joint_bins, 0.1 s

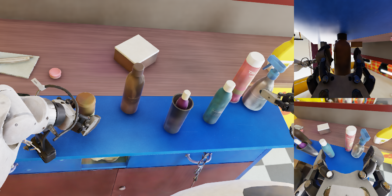R joints -86 -76 121 -128 -48 -27 60, 456 -337 1080, 93 28 -24, 29 -96 1, 120. L joints 69 -53 -74 -102 -137 34 50, 470 164 932, 45 -63 -63, 82 57 1, 68. Camera -1 198 1588, 61 -25 -75, -15 -97 19

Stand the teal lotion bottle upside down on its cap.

128 128 128 128 128 128 128 255 128 128 128 128 128 128 128 149
